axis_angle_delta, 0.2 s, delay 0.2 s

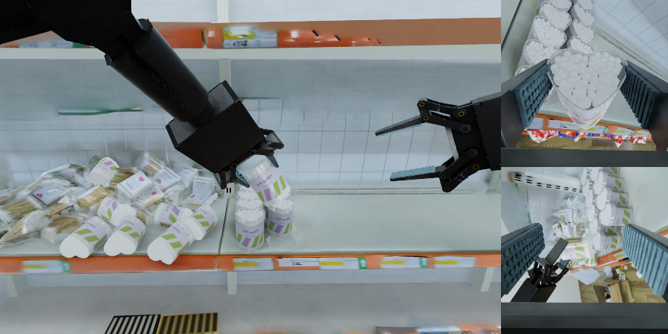R 474 -229 219, 57 72 -39, -16 -37 -92, 70. L 524 -18 174, 72 -37 -59, 6 -81 58, 58. Base. Camera 93 0 318, 95 0 -30, -1 -100 0

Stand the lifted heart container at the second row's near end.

right position: 0.0 0.0 0.0; rotation: -0.49 -0.77 -0.42 0.1; gripper: 7.2
left position: 0.5 -6.0 -7.7; rotation: 0.86 -0.34 -0.39 32.9; gripper: 5.3
base: 0.0 0.0 0.0
